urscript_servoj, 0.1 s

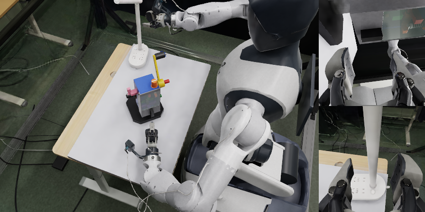R joints -32 -15 18 -105 -10 21 4, 594 -328 252, 97 15 -20, 16 -99 0, 60. L joints 61 -30 -9 -83 -64 -55 -38, 359 180 113, 38 -92 9, -8 6 99, 59. Camera 110 743 1244, 19 -51 -84, -94 -35 0
servoj([-0.5561, -0.2622, 0.3100, -1.8354, -0.1737, 0.3725, 0.0684]) # right
rq_move(134) # right
servoj([1.0667, -0.5201, -0.1562, -1.4432, -1.1086, -0.9545, -0.6603]) # left
rq_move(136) # left

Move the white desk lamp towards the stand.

servoj([-0.5600, -0.2655, 0.3065, -1.8363, -0.1773, 0.3797, 0.0648]) # right
rq_move(135) # right
rq_move(134) # left
